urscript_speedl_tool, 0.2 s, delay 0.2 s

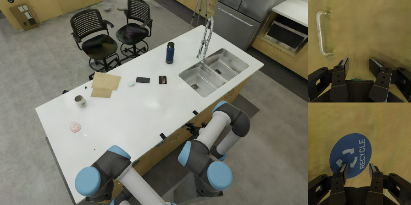R 316 1470 675, -62 57 54, 34 82 -47, 40. L -228 1470 262, -54 57 62, -34 -82 46, 40. Camera 1338, 0 84 55, 100 0 0

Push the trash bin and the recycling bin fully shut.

speedl(in_tool([0.000, -0.013, 0.022, 0.00, 0.00, 0.00]), a=5) # right
rq_move(134) # right
speedl(in_tool([-0.002, 0.016, 0.012, 0.01, 0.00, -0.02]), a=5) # left
rq_move(134) # left
